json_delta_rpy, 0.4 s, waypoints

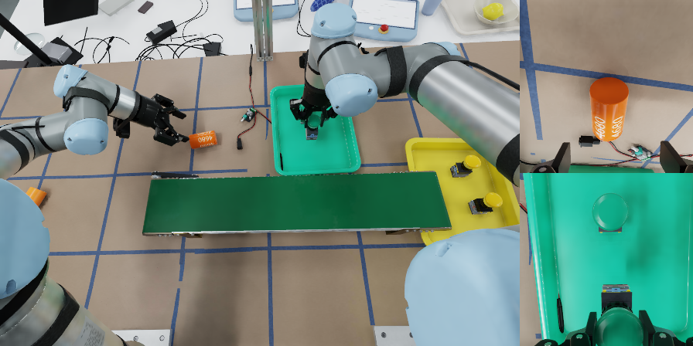R 630 -131 133, -1 0 -100, 1 -100 0, 40. L 651 240 97, 12 -56 -82, 98 20 0, 81. Camera 184 -18 792, 41 5 -91, -1 -100 -6

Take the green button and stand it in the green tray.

{"right": {"position": {"x": -0.1, "y": 0.0, "z": -0.3}, "grip": 0.01}, "left": {"position": {"x": -1.3, "y": 6.2, "z": -9.0}, "rotation": {"roll": 0.2, "pitch": 0.0, "yaw": 0.3}}}
